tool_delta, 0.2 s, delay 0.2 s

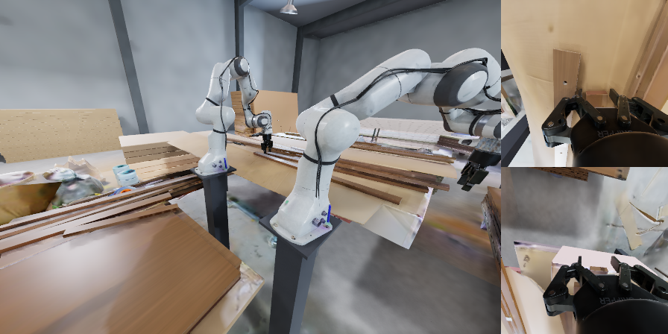R 953 331 636, -7 100 6, -66 0 -75, 71. L 149 384 1337, 6 100 -6, 66 0 75, 66. Camera 737, 0 36 93, 100 -1 0

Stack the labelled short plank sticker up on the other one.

R500500500500500500501 L499502502500500500499
